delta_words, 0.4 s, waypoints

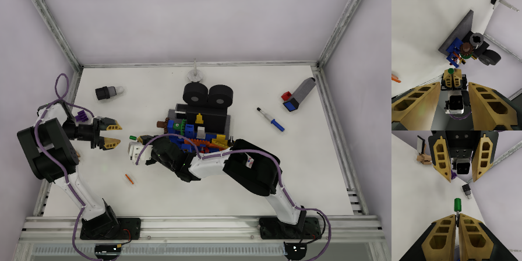R -216 849 443, -75 28 60, 25 -71 65, 3. L -291 823 453, 90 41 13, 25 -74 62, 47. Camera 966, -2 87 49, 100 2 0

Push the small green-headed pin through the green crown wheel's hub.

R left 2 up 14 near 2 tipaway 1 ccw 1 tipleft 2 close 3 L left 2 up 12 near 2 tipaway 4 tipleft 2 open 1
